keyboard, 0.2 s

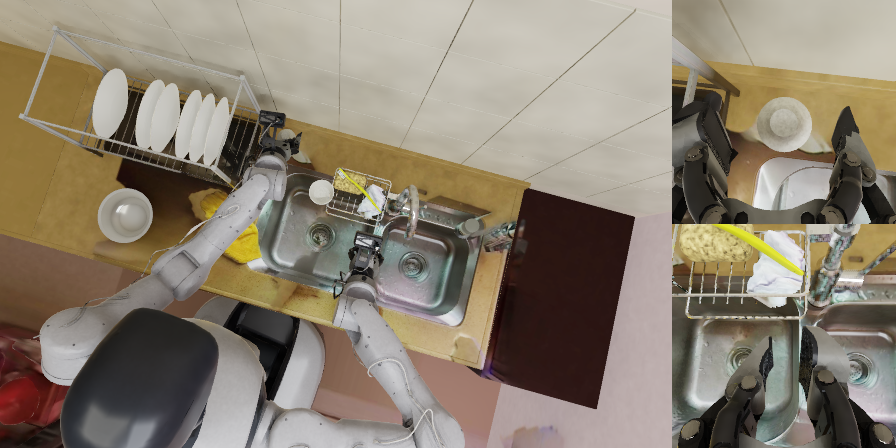R 90 1200 93, 18 58 80, 97 3 -24, 21. L -156 1237 413, 11 64 76, 99 0 -14, 84. Camera 1379, 0 99 11, 100 0 0

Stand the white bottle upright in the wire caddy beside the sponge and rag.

R> a1 f1 L> f1 x1
